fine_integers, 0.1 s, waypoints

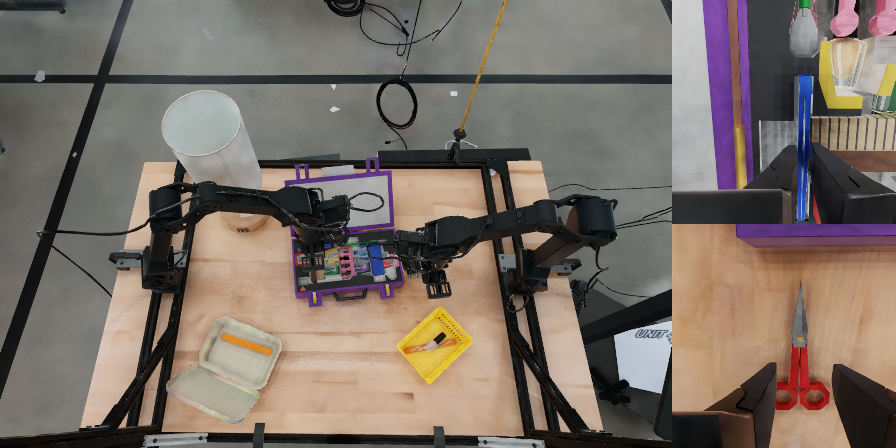R 28 -222 39, 0 0 -100, 99 12 0, 27. L 87 73 58, 1 -10 -99, -99 -12 0, 5. Camera -299 4 1055, 41 1 -91, 1 -100 -1
2771,-22190,3908,20854,23478,65,2730,8690,7346,5796,23014,-20353,1183,514

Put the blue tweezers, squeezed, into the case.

2819,-22215,3870,20839,23477,10,2794,8614,7772,5537,23047,-20322,1246,0
